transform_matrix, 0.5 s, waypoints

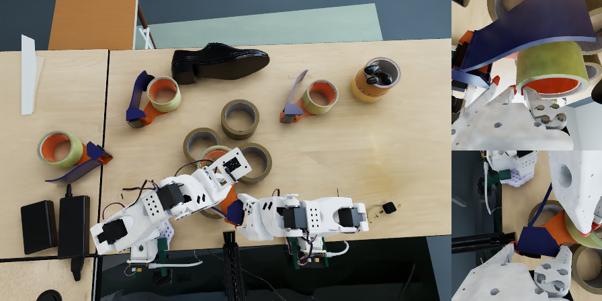R 12 -22 146, 0 48 -88, 100 -5 -3, 53. L 91 4 164, 24 -55 -80, 89 46 -5, 6. Camera 6 14 696, 26 -3 -96, -5 -100 2
right matrix: 0.058 0.998 -0.004 0.012 0.875 -0.049 0.482 -0.022 0.481 -0.031 -0.876 0.146; gripper: 0.053
left matrix: -0.393 0.887 0.242 0.091 0.698 0.459 -0.549 0.004 -0.598 -0.047 -0.800 0.164; gripper: 0.006

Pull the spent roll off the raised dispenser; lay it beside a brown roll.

right matrix: 0.067 0.998 -0.010 0.011 0.951 -0.061 0.304 -0.027 0.303 -0.030 -0.953 0.136; gripper: 0.012
left matrix: -0.293 0.900 0.324 0.089 0.477 0.431 -0.766 0.006 -0.829 -0.070 -0.555 0.197; gripper: 0.000
